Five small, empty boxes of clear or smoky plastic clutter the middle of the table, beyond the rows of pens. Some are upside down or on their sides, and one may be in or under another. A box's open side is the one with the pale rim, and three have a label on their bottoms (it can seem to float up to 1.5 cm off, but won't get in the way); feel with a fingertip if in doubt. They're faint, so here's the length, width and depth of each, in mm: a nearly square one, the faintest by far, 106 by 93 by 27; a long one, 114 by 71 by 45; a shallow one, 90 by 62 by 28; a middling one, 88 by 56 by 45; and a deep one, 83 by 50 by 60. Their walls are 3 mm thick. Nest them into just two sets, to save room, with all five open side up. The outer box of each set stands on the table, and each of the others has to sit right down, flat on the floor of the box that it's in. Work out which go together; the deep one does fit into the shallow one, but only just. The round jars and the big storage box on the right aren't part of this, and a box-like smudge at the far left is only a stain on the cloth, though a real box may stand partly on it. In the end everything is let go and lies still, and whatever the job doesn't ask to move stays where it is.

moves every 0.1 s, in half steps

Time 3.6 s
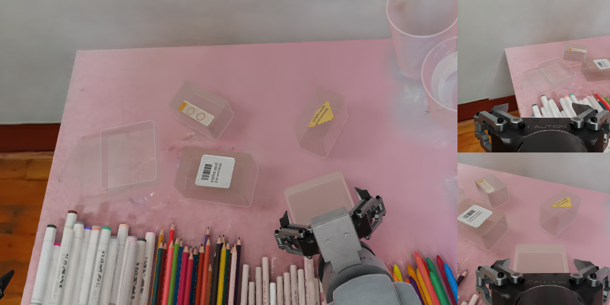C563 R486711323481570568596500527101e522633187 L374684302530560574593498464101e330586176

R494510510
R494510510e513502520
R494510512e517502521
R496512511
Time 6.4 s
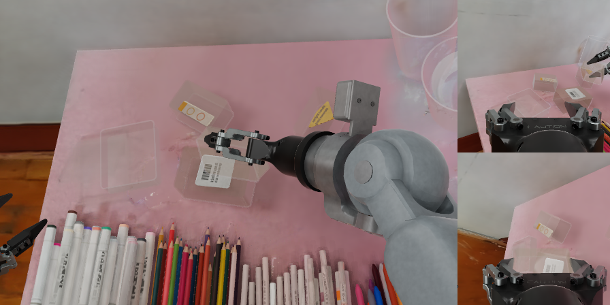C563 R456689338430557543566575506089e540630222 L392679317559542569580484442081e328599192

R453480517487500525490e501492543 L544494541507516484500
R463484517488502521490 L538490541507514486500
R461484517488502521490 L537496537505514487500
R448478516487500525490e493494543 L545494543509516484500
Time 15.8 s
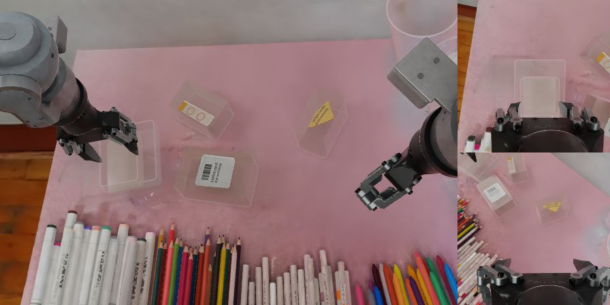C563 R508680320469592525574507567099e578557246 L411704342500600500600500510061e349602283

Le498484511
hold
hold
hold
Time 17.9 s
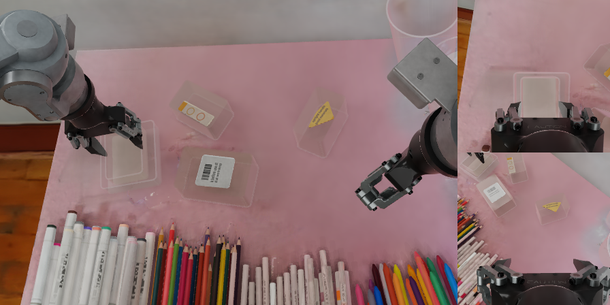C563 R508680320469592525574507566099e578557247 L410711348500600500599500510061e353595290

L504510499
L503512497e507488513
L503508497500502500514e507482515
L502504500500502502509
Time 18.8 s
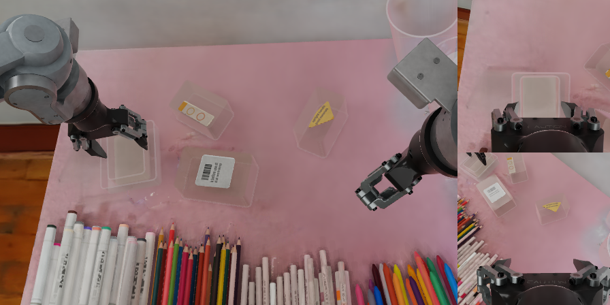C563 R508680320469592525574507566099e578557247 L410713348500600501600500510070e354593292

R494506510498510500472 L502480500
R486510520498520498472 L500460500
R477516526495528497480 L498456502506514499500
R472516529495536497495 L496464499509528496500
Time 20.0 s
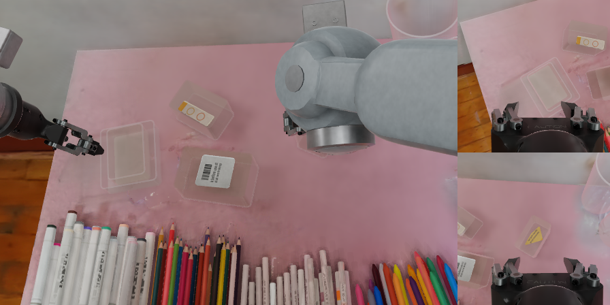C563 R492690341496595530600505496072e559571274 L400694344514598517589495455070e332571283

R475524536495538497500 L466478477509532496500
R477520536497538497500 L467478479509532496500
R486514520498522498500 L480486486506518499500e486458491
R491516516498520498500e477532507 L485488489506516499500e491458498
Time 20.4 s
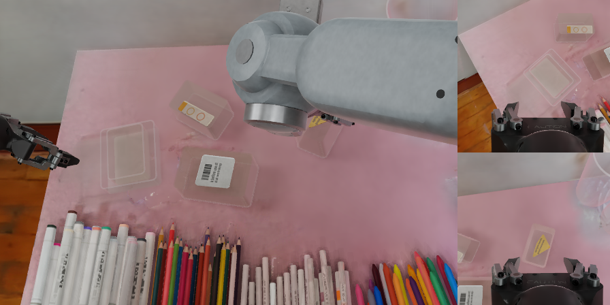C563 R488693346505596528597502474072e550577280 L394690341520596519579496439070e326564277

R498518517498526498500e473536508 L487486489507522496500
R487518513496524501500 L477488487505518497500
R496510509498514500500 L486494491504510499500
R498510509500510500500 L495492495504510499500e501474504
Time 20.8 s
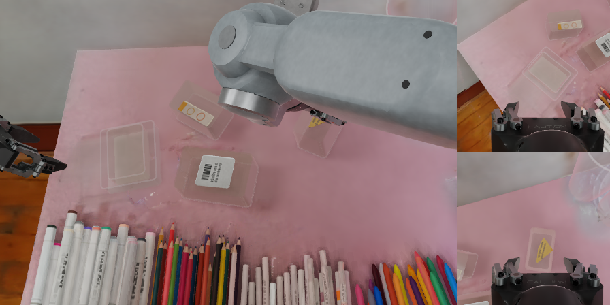C563 R487696349509596525592502461072e545581282 L391688339524595521572497430070e323560274

R501514506498512498500 L494492493502512498500e501470504
R497514505498514498500 L488492494502512500500
R499512506500514500500 L487494495504510499500
R499514504498512500500 L488492494504508499500
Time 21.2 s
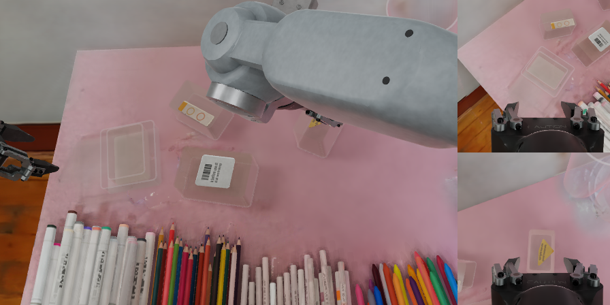C563 R487698350512596523588500453072e542584283 L389686338526594521566498425070e323556274

R501514504498512498500 L492494494504508499500e498480498
R499506504500508500500e493518495 L497496497502506498500e503484503
Re503514493 L499500496
R503504497
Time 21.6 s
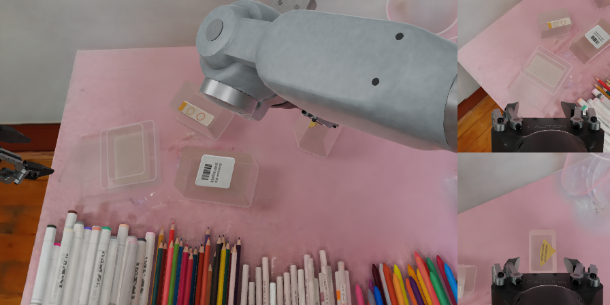C563 R486699350513597523586500449072e541586283 L389686338528594521563498423070e322554273

R506502499
R504502499
hold
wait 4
R502514502
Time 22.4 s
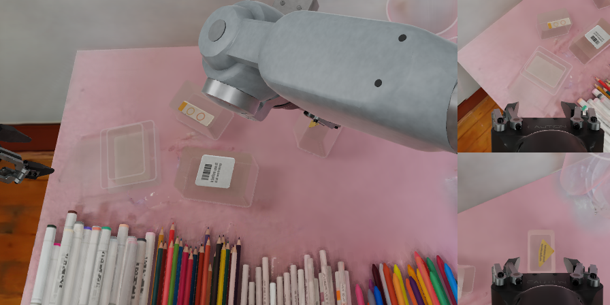C563 R487700350513597523586500449072e541587283 L389686338528594521563499422070e322554273

R503528505500498500500
R503540505
R504544507
R505530503498500498469 Le508486510
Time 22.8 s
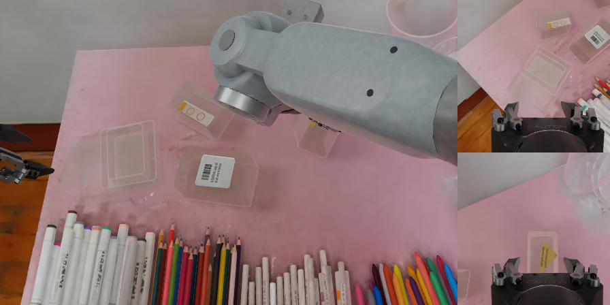C563 R487707352512597522587500450067e538590283 L389686338528594521563498422070e322554273

R504516501500500498469 Le509484512
R498504500500500500478
R498504498500500500491
R497484497500500500491
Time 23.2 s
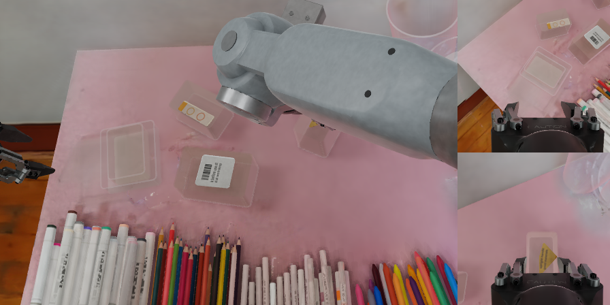C563 R488707352513597522587500450050e539590282 L389686338528594521563498422070e323552275

R497464497500500500491
R492456502505496513490e544490476 L512498499496496493500e509488512
R487460507511494528490e566494456 L527494502491494486500e512490516
R490474494509494533490 L531492503485492479500
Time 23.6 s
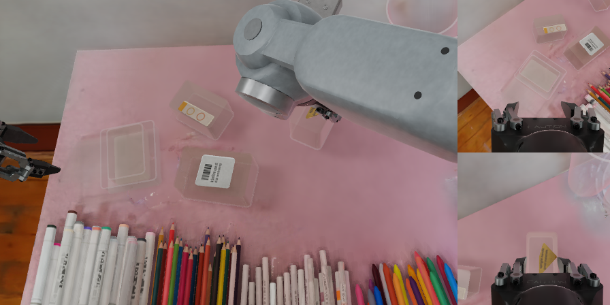C563 R487700352500596527587514453050e547588277 L393685337535592517565489425070e325552276

R483476489509492533490 L534490507483488471500
R477476491510492535490 L534492507483486469500
R479476490510492535490 L534490507483488469500
R477478489509492533490 L537490508483488469500
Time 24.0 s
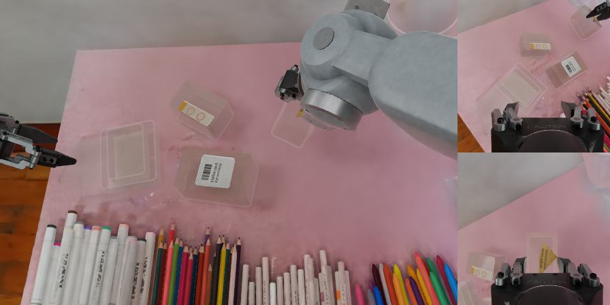C563 R482695351474590533583539460050e558587267 L401683337554583509566464434070e326555278

R473478490511494532490 L537490510483486471500
R471476488512494534490e528516453 L541488509483488471500
R472478486509492533490e522518454 L543488509483488469500
R471480488509492533490 L541490509483488469500
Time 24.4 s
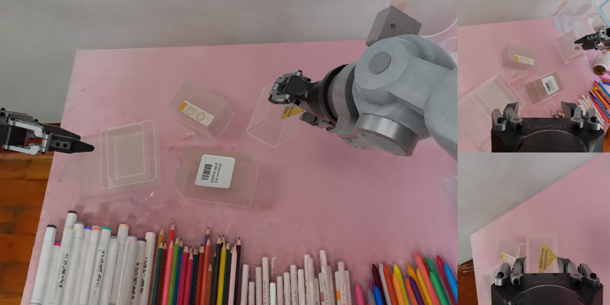C563 R477690349453580538574559468050e564589259 L409680338570571504562443445070e328560281

R471478490510494535490 L541490507481488469500
R477482489509494533490 L541488509483486471500
R475484491509494531490 L543490507483486471500e513546505
R474484492509494533490 L542490505481488469500e518550506
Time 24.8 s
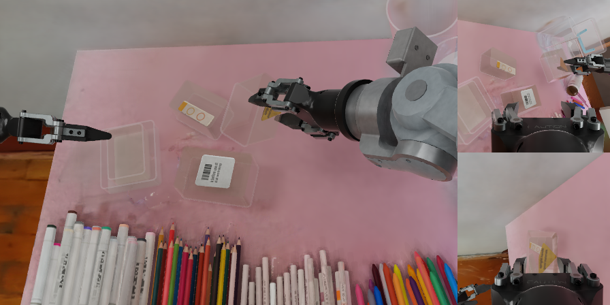C563 R469684347430559541555580478050e565592253 L420677338586552503549421462070e332569283

R474484492509494533490 L543490507481488469500
R471486490509494533490 L541490511483488469500
R467482491509494533490 L541492507483488469500
R471486490509494531490 L539494508481488469500
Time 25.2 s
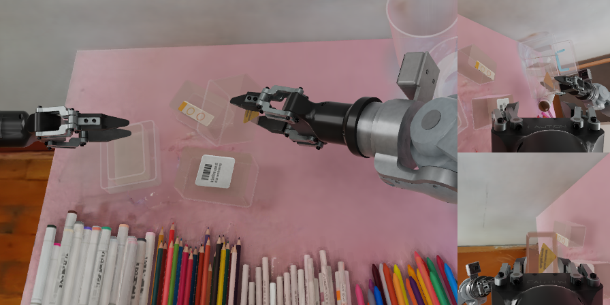C563 R463679345416536540534593488050e563598252 L429675340595531506531407478070e337579285

R472486492511494530490 L536494506481488471500
R485496497506496519490 L520498506490492484500
R487498499504496516490 L517496504492494483500
R485488499507496521490 L522492507489492478500
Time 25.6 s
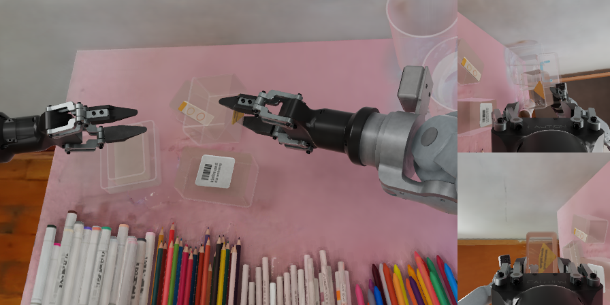C563 R459676344410519538518598494050e558603254 L433673341598516510517402489070e341587285

R483494496507496521490 L527500500488494482500
R489500496504498516490 L518498506491494488500
R489498498503498512490 L514496507493494489500
R487496497502498510490e482504518 L515498501495496489500
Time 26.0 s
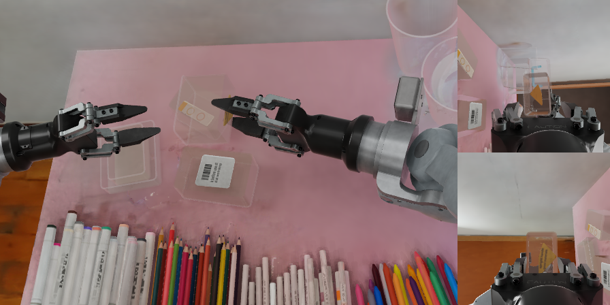C563 R456674343407507537506600498050e553607256 L437673341599507513507400496070e344593285

R487496497502498510490e482502520 L517496502495496489500
R487494499504496509490 L517498504493496489500
R490494500504498507490 L513498503494498491500
R494500501 L506500501
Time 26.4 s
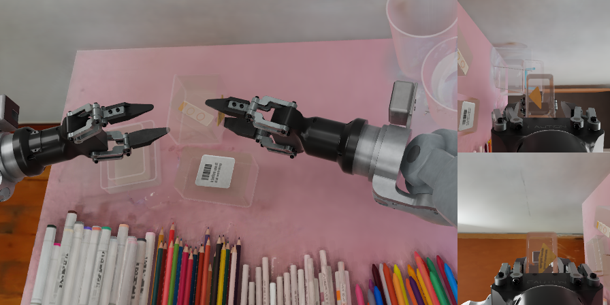C563 R455673342407500536500600500050e550608258 L439673341599501515501400500070e347596285

R498502498 L503498503
R496502499 L502496502
R496500499 L502496502
R496500499
R496500499
R496500499
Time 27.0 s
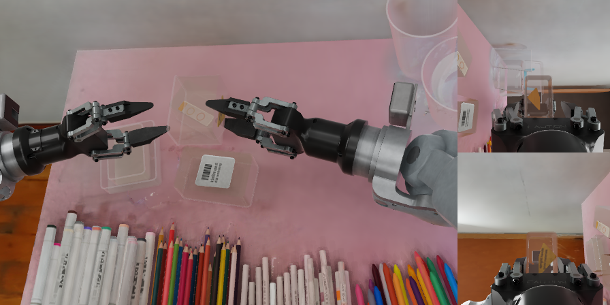C563 R454673342407500536500600500050e550608258 L439673342599501516501400500070e347596285

hold
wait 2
L510502498
L520504499500498500500
L525504501
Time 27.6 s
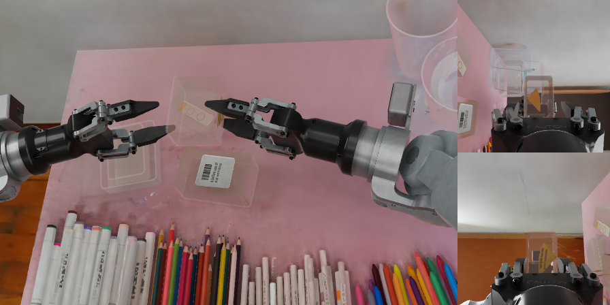C563 R454673342407500536500600500050e549609258 L442673342599501516501400500070e348597285

L520502499
L515502503
L513502503
L513502503
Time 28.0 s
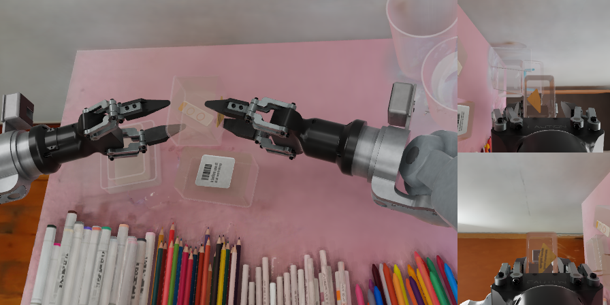C563 R454673342407500536500600500050e549609258 L445673342599501516501400500070e349597286

L511502504
L509500502502500500472
L509500502502500500472
L502502502500500500481
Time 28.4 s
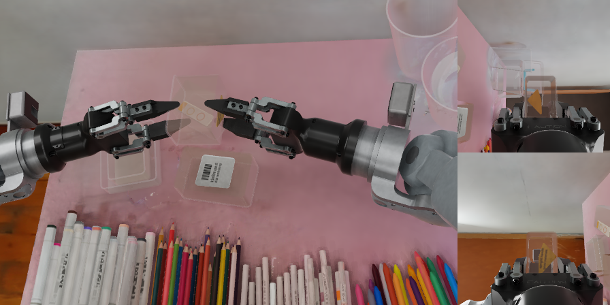C563 R454673342407500536500600500050e549608258 L447673342599500516500400500050e350598286

L502502500500500500492
L502500500500500500492
L502500500500500500492
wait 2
R500502500500500500514
R500502500500500500512
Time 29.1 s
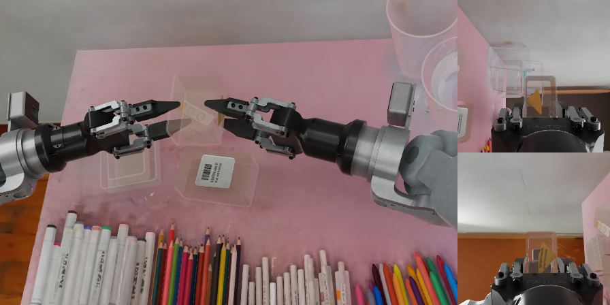C563 R454673342407500536500600500052e549609258 L447673342599500516500400500050e350598286

R500500500500500500509
hold
hold
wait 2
R514500497
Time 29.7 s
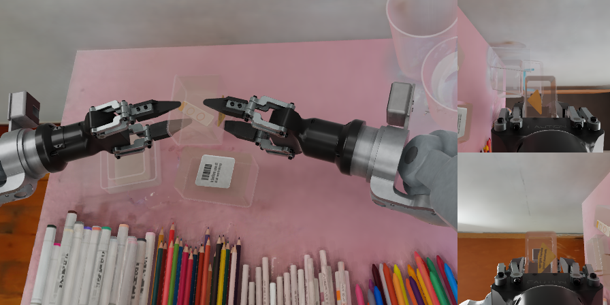C563 R454673342407500536500600500060e549609258 L447673342599500516500400500050e350598286

R523500493
R536502486
R543500480
R543504480504494489500 L490508500500498510490
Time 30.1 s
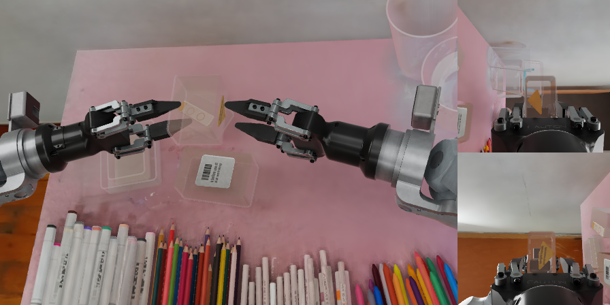C563 R462674339406502535502600501060e554606256 L447674342599502516502400500050e349597286

R536506479509490475500 L480512501500498518490
R534496488514488470500e543442507 L474506502499498525490
R532494489516486470500e539440508 L475510499497498533490
R529498485513486468500 L475506497497498533490
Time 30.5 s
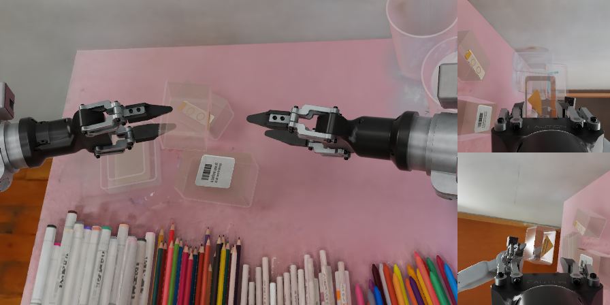C563 R470675336406520528524597511060e561596256 L441678344595524518525403501050e341587285

R532498487514488470500 L476504495497500531490
R533496484514486470500 L474508492497500533490
R535498484514486470500 L470506496499498533490
R538498485514488470500 L470508494497498533490
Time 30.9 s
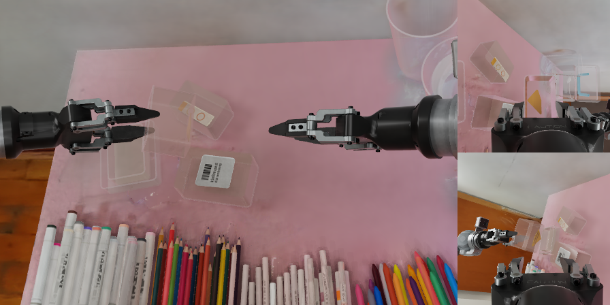C563 R478677332411539522544587523060e568586254 L433681344585549519549413503050e334576283

R537500481514488470500 L472510492497498533490
R537498481514486470500 L472508496497500533490
R537498483514486470500 L470512494497500533490
R537500483514488470500 L470510496497498533490
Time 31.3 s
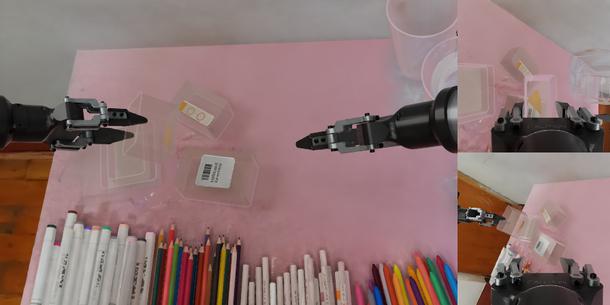C563 R488678329420557519560572536060e573577251 L426685344569570519571430505050e331568283

R537500481514488470500 L468514493497498533490
R534500480514486470500 L472512496499500533490
R535500482511486469500 L472514496498498535490
R533500482511488469500 L480514494497500533490
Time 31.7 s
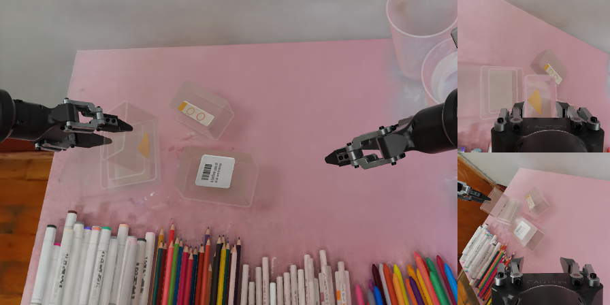C563 R497680325435573518571552548060e577571246 L418688344547586519587451507050e332563285

R531498483514488470500 L483514496497500533490e516500517
R531500481514486470500 L479516497498498535490e521506520
R529500481512486473500e508468490 L489512498499500531490
R512498489507492484500e504476499 L500506498500502518490
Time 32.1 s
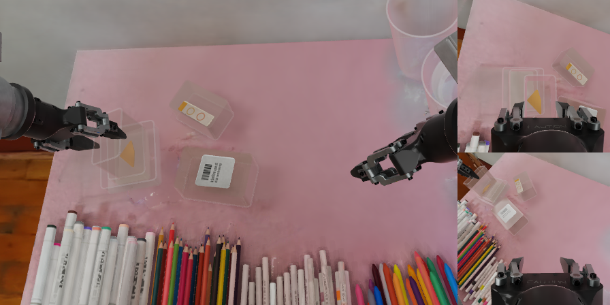C563 R504680322449584520575532558060e579565243 L413692344525595519596473508050e337563290

R512498491505494487500 L498506498499500515490
R519500492507494484500 L489512496498498519490
R516500490507494486500 L498508500500500516490e522514516
R510500492504494489500 L496506501499500515490e514518509
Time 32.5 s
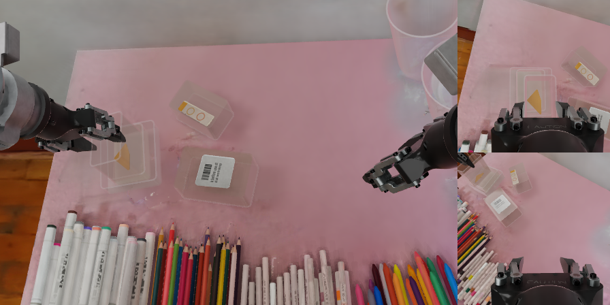C563 R507681321457587522576522562060e580563242 L412693343514597518598484509050e341564293

R507500494501496494500 L498504500500500508490
Re500484508 L504506501500500508490
Re498484511 L496510501499500515490
R496498501 L500514498497500515490
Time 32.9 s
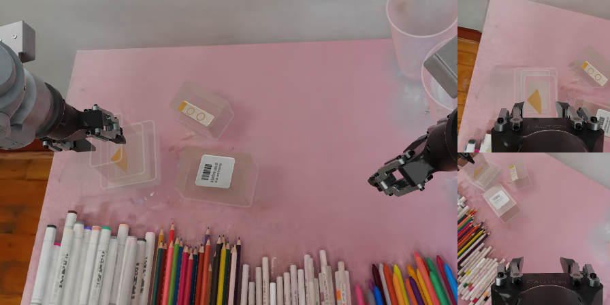C563 R509681320459589522575520563060e580561243 L411695344504598518599494510050e345566295

R494498501 L496514499500498516490e525522513
R494498501 L498510498500500510490e513524505
L506502499
L501498504
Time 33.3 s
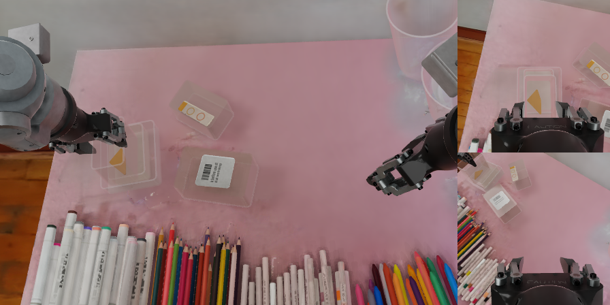C563 R508681320459588522575520563060e580561243 L410697343498598518600500510050e347569297

hold
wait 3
L500500510498498500490
L501502520
L501504522
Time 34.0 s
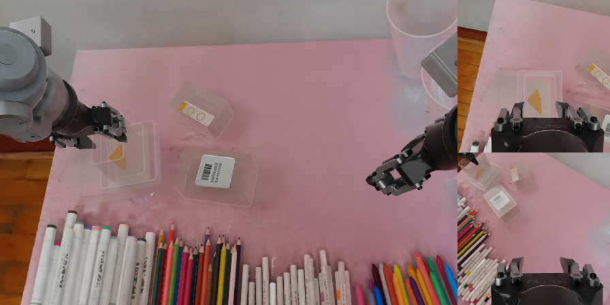C563 R508681320459588522575520563060e579561243 L410697346498599517599501510050e348570297

L502508516
L502510508e499522496
L503508503e496522493
L498508502
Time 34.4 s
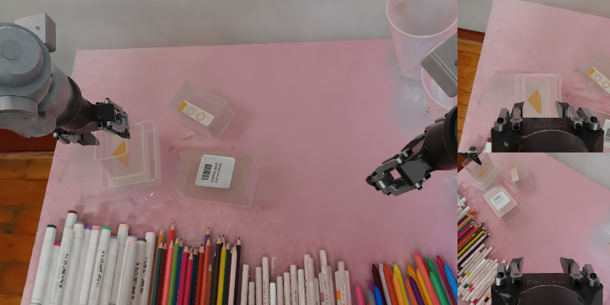C563 R508681320459588522575520563060e579561243 L410698348498599517599500510050e349572297

L497506507
L499504504
L503502503
L503504503
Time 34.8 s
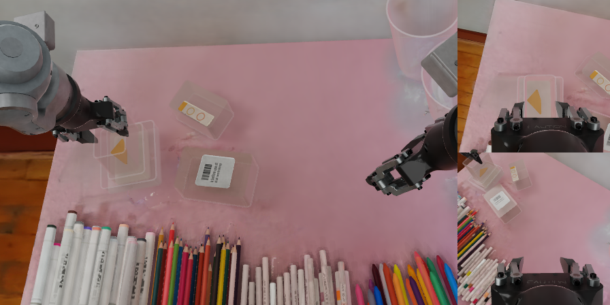C563 R508681320459588522575520563060e579561243 L410699349497599517599501511050e349573297

L503504505
L501504504e499516494
L501506504e497518495
L498508500
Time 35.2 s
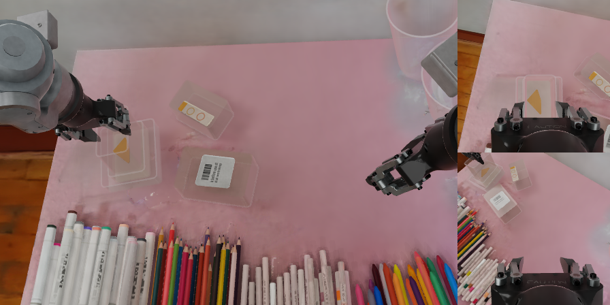C563 R508681320459588522575520563060e579561243 L410700350498599517599500511050e349575297

L498508502
L500506500
L502504500
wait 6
L503508495504500501490
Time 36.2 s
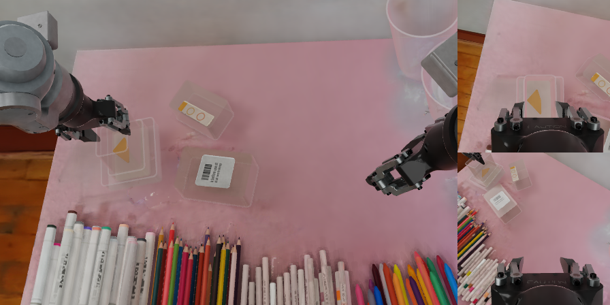C563 R508681320459588522575520563060e579561243 L410701350498598518599501511050e349575296

L503512493508500500490
L502512489
L499516488504500501490
L499518488
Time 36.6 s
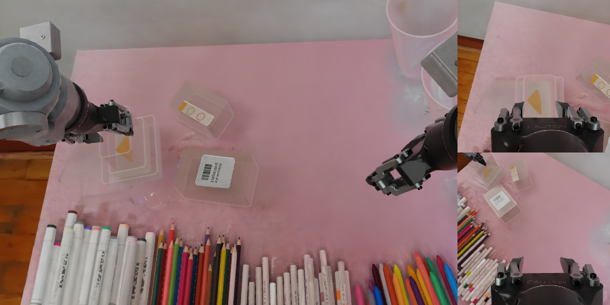C563 R508681320459588522575520563060e579561243 L410702350497597523599500511050e349577296

L499520486504500501490
L498516490
L498510490502500500519
L498502498502500500519
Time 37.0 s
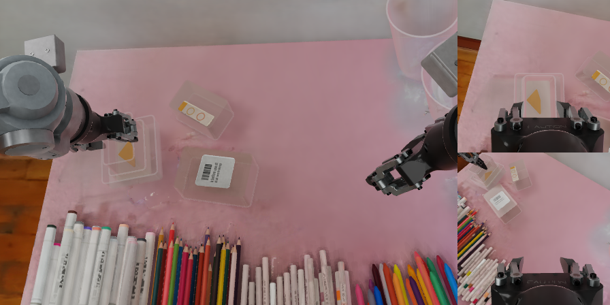C563 R508681320459588522575520563060e579561243 L411705349497597525599500511053e349578296

L495502497500500502515
L496500501
hold
L496500501
L496500501
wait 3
